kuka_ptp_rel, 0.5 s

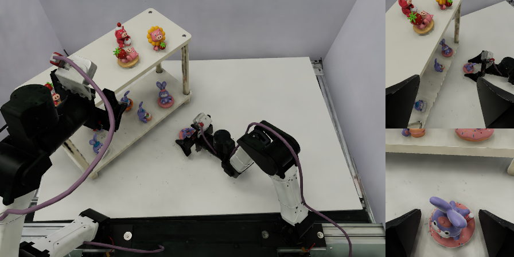R joints 40 125 43 75 -11 -1, 364 34 26, 63 76 -13, 77 -64 -1, 82. L joints -24 56 98 -56 0 1, 221 205 442, 88 -39 -25, -41 -91 -3, 83. Camera -165 9 952, 51 0 -86, -1 -100 0

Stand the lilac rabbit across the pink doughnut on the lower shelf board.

R: PTP_REL {A1 -0.05, A2 -0.01, A3 0.34, A4 -0.47, A5 -0.18, A6 -0.08}
R: GRIP(42.0)
